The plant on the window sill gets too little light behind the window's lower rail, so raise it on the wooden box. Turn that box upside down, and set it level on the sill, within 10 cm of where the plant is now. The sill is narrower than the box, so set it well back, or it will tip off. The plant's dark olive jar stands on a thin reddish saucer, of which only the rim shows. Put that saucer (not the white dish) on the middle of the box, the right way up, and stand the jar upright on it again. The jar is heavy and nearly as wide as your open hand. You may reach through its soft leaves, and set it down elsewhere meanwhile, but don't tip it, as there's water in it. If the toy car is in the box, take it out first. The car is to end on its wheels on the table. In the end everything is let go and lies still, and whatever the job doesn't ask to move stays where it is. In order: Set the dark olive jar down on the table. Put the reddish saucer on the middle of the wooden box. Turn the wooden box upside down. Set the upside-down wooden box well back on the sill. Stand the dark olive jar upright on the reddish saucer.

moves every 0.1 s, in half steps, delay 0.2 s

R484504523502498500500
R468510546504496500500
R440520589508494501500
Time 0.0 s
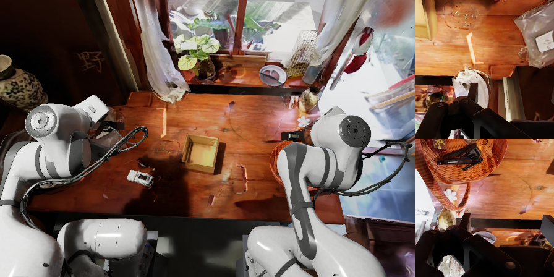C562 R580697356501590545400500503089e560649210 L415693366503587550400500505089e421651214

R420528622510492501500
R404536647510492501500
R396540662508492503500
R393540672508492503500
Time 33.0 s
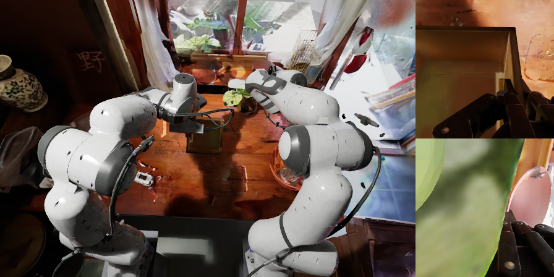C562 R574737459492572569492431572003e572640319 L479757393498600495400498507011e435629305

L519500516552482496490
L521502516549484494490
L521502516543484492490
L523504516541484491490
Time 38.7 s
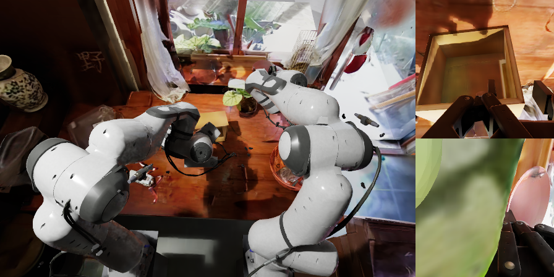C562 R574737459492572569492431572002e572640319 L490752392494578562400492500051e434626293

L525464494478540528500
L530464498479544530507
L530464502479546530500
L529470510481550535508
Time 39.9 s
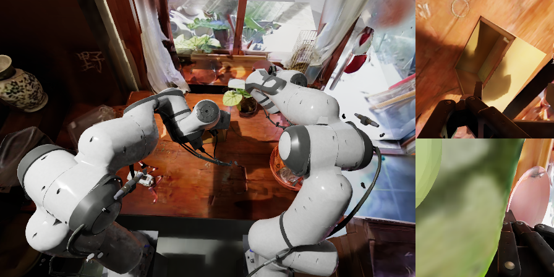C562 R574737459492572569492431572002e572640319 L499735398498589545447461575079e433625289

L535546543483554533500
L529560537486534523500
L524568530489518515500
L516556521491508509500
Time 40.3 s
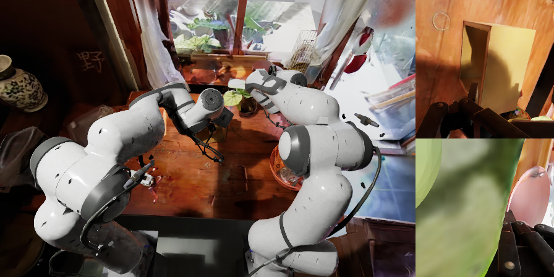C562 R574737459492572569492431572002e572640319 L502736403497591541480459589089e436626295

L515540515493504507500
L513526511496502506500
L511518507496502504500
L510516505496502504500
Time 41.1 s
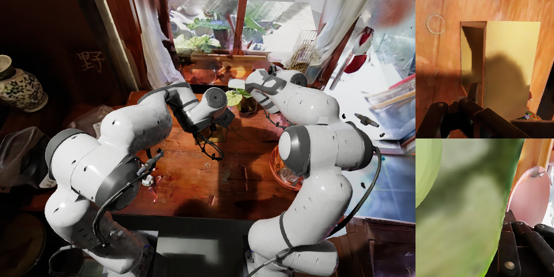C562 R574737459492572569492431572002e572640319 L503743406496592538486461591089e440629301

L502502498
hold
L496496498
L496496498
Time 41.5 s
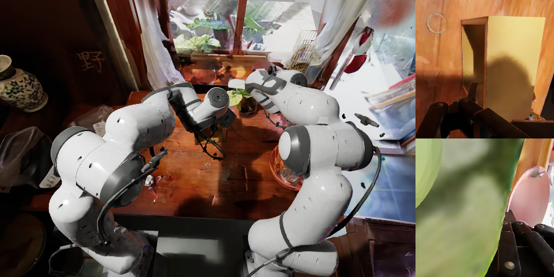C562 R574737459492572569492431572002e572640319 L505744407495593537487463592089e441630303

L496498498
L496498496
L498498496
L498498496
L498498496
L498498496
L498498496
L498498496
L498498496
L496498496
L496500496
L498500496
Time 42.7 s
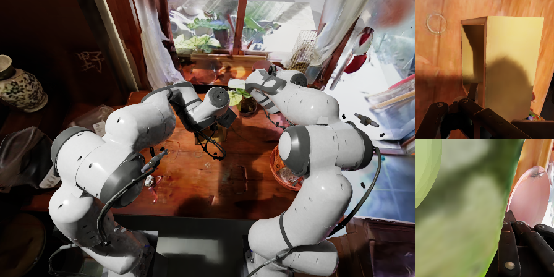C562 R574737459492572569492431572002e572640319 L504744407495593537487463592089e441630303

hold
hold
hold
hold
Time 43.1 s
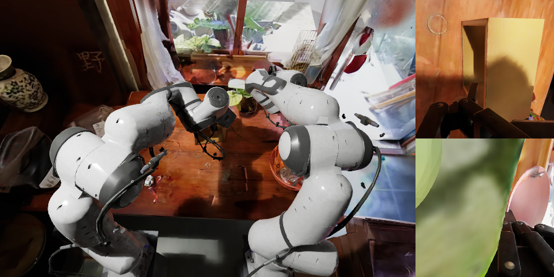C562 R574737459492572569492431572002e572640319 L504744406495593537487463592089e441630302

L500514506
L499528512
L498540520
L500548528500502500500
L503550538
L504546545
L506542551
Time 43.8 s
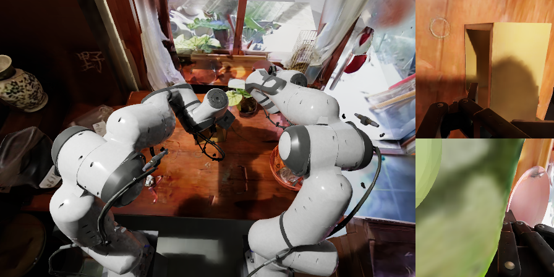C562 R574737459492572569492431572002e572640319 L503748406494593535487464592089e442630304

L508540553
L508542551
L508544547
L508538543502504498500
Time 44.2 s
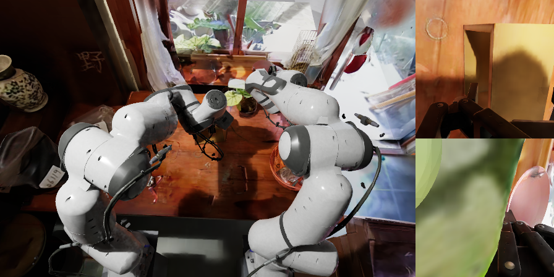C562 R574737459492572569492431572002e572640319 L502753408494594535487465593089e444632307

L509534537498502498500
L507528533492502497500
L510522523482502495500
L511522513472502494500
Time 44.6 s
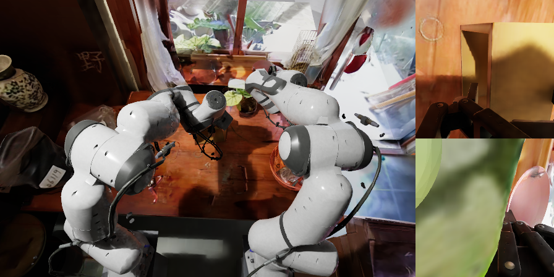C562 R574737459492572569492431572002e572640319 L502757411494594534487466593089e445634311

L511522507466502495500
L512524505464502495500
L512528503464502495500
L512530503462502495500
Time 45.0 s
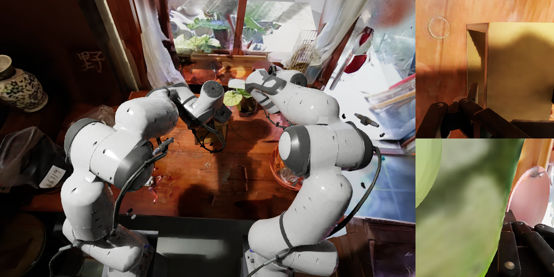C562 R574737459492572569492431572002e572640319 L502756410497597523487477596089e444635312

L512532505466502495500
L511536507472502496500
L511538509480500496500
L511542509486500499500
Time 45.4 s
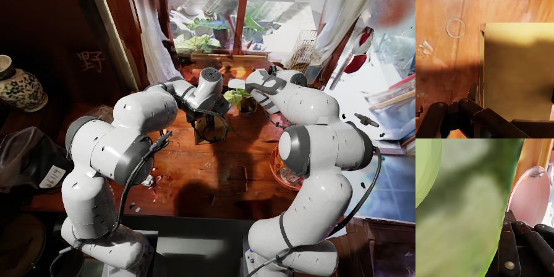C562 R574737459492572569492431572002e572640319 L502754409499600507487493599089e443636315

L511542509490500499500
L511544509492500499500
L511544509492500497460
L511544509492500497460
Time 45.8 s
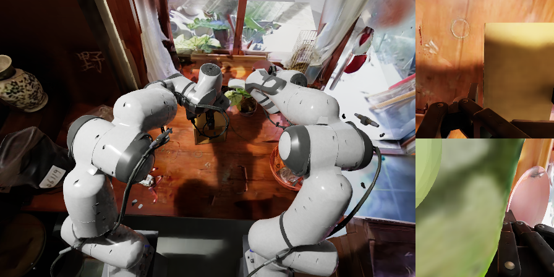C562 R574737459492572569492431572002e572640319 L502753409499600503487497599089e443637317

L509546507492502497460
L510548499492502499460e507522533
L510554501492500499460
L500500500500500500500
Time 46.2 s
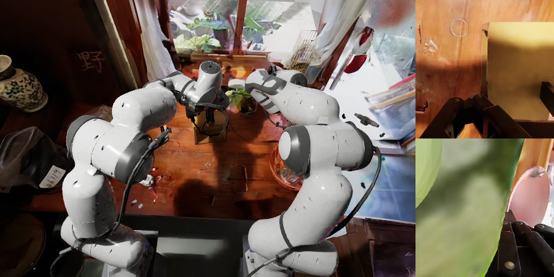C562 R574737459492572569492431572002e572640319 L503751410499600504487496599062e443637316

L500500500500500500509
L500508498498500500520
L498514498498500500525
L498510504500500500515
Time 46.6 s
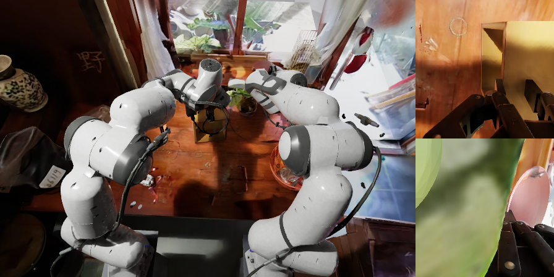C562 R574737459492572569492431572002e572640319 L503748410500600504488496599038e442636315

L497508508500500500507
L497506508
L497506508
L497506508
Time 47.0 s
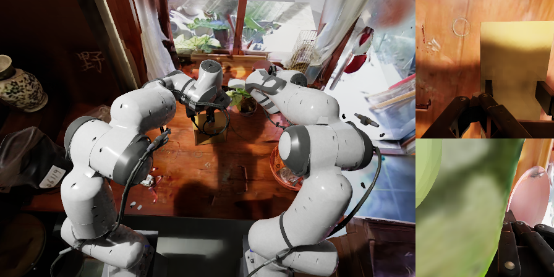C562 R574737459492572569492431572002e572640319 L503749409500600503488496599058e443636315

L497502508500500500531
L497498510500500500531
L500498506510498501528
L502498502518498501519
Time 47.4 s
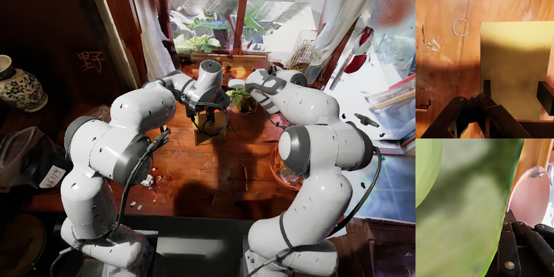C562 R574737459492572569492431572002e572640319 L503749409499600503488496599066e443636315

L502498498528498504510
L499496490534498507500
L499492484536496507500
L498488480538496505500
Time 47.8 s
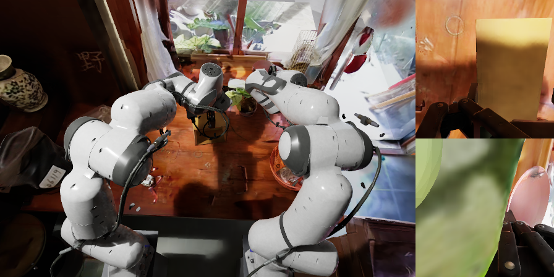C562 R574737459492572569492431572003e572640319 L504750410499599510488490599089e443635314

L496486482538496505500
L496486480538496503500
L495496486532496503500
L497504492526496500500
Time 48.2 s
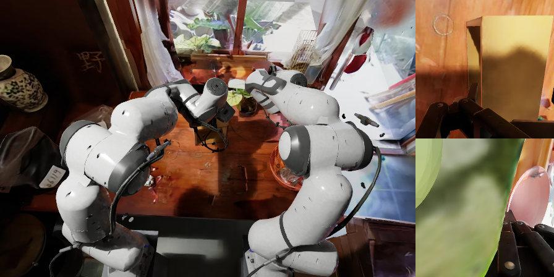C562 R574737459492572569492431572003e572640319 L504750409495596527489472595089e443633309

L496514502518498499500
L497520510510498499500
L499516512506498499500
L503518516506498499500
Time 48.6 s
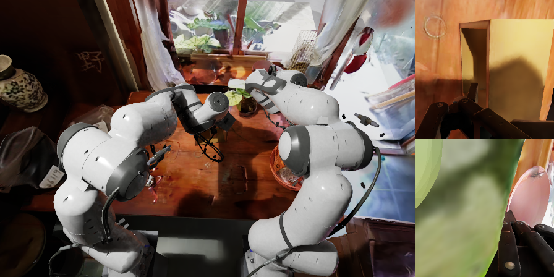C562 R574737459492572569492431572003e572640319 L503751408493592537489462592089e443632307

L507518517506500497500
L510518519
L511514515
L511514517
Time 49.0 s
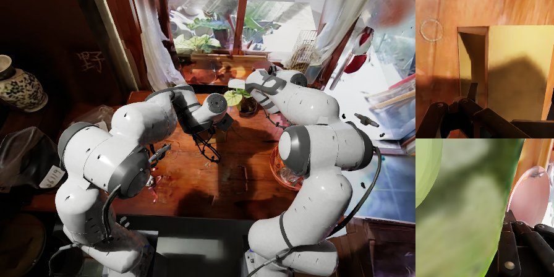C562 R574737459492572569492431572003e572640319 L502753409493592538488461591089e443632308

L510512519
L512514523
L512510521
L512508521
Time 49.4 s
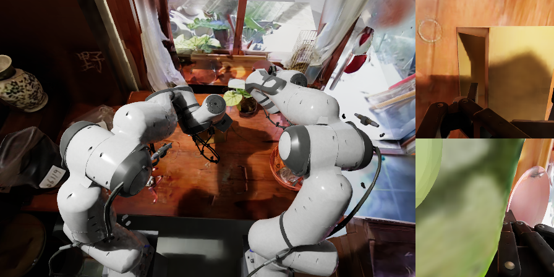C562 R574737459492572569492431572003e572640319 L501755410494592538488461591089e443633309

L515504517
L515502517
L515502515
L513502515
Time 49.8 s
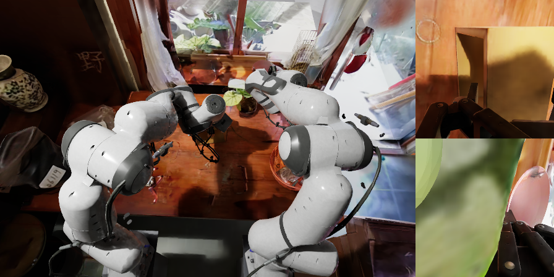C562 R574737459492572569492431572003e572640319 L501756410494592538488461592089e444633310

L511502511
L507502509
L506502504
hold
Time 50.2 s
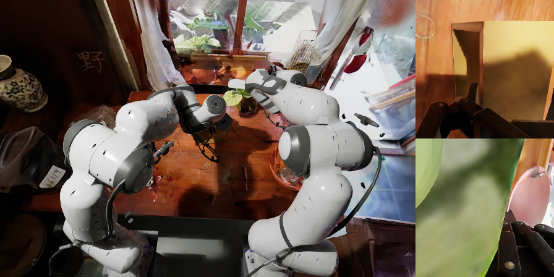C562 R574737459492572569492431572003e572640319 L503756412494592540488460591089e444634311

hold
hold
hold
hold
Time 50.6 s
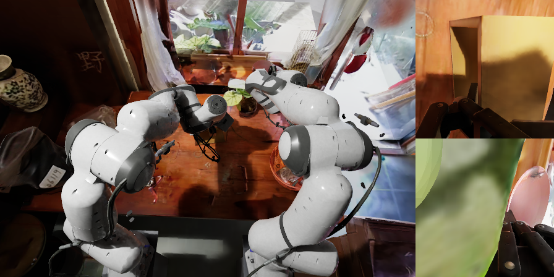C562 R574737459492572569492431572003e572640319 L503757412495591540488459591089e445634311

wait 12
L498508502496500500500
L498516506494500500500
L497522508492500499500
L498524506484500499500
L500522504478500498500
L500516502470500498500
L504510498466502497500
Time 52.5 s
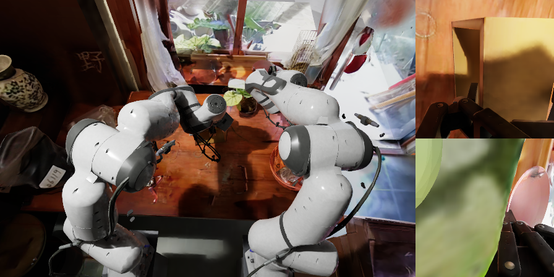C562 R574737459492572569492431572003e572640319 L503758412495593538487462592089e445635312

L506506495462502495500
L509506493462502495500
L511506491460504493500
L513506491460504493500
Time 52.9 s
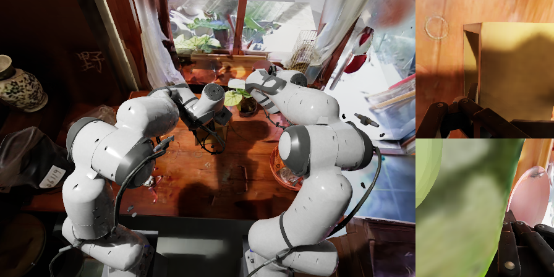C562 R574737459492572569492431572003e572640319 L502758411496597524485476596089e444636314

L513506493464504493500
L514506495468502493500
L514508499476502494500
L514508499484502495500
